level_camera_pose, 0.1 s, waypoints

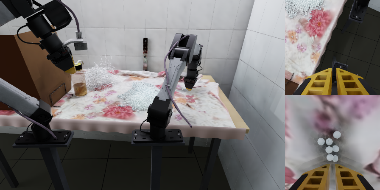R 294 473 967, 3 100 6, 49 -7 87, 5. L -256 216 597, 40 91 14, 34 0 -94, 5. Camera 488, 0 47 88, 100 0 0
R573618492503600506549493587005 L436554399540591514534500406005

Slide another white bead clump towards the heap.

R562618499503600506539493592004 L436554399540591514533500406004
